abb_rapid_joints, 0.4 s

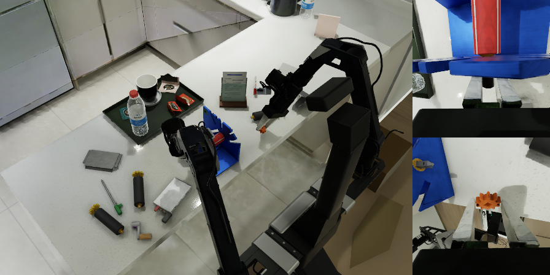R joints 11 116 -53 6 21 21, 346 -194 64, 22 43 -88, -7 -89 -45, 39. L joints -23 133 -83 12 -21 71, 425 90 71, 23 -51 -83, -95 6 -30, 17. Camera -235 649 1148, 48 -45 -75, -69 -73 0
T_ROB_R: MoveAbsJ [10.9,116.4,-53.2,5.8,20.8,21.2], vmax, fine, tool0;
T_ROB_R: g_MoveTo 39.5;
T_ROB_L: MoveAbsJ [-23.2,132.6,-83.2,12.2,-21.2,71.4], vmax, fine, tool0;
T_ROB_L: g_MoveTo 17.2;

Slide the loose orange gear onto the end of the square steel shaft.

T_ROB_R: MoveAbsJ [10.2,116.8,-47.3,-7.8,26.5,7.4], vmax, fine, tool0;
T_ROB_R: g_MoveTo 26.7;
T_ROB_L: g_MoveTo 2.9;
